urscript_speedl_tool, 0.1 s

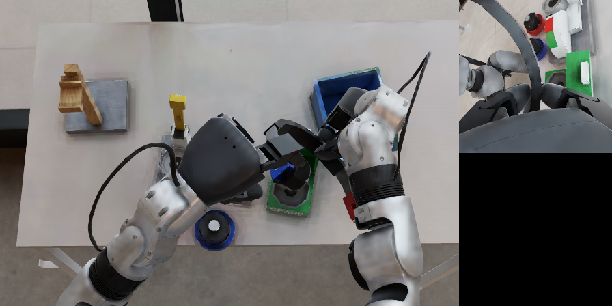R 132 894 323, -67 61 -43, 8 63 77, 9, tips -23 79 126, -23 96 123, -56 47 56. L 57 755 242, 62 77 11, 68 -61 40, 53, tips 14 46 127, 13 108 132, 44 34 51. Camera 1029, 0 94 34, 100 0 0

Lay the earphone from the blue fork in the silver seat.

speedl(in_tool([-0.002, -0.002, 0.003, 0.00, 0.00, 0.00]), a=5) # right
rq_move(255) # right
set_thumb([0.000, 0.000, 0.000]) # right
set_index([0.000, 0.000, 0.000]) # right
set_middle([0.000, 0.000, 0.000]) # right
speedl(in_tool([0.000, 0.000, 0.000, -0.01, 0.01, 0.04]), a=5) # left
rq_move(98) # left
set_thumb([0.002, -0.009, 0.000]) # left
set_index([0.002, 0.009, 0.001]) # left
set_middle([0.000, 0.000, 0.000]) # left
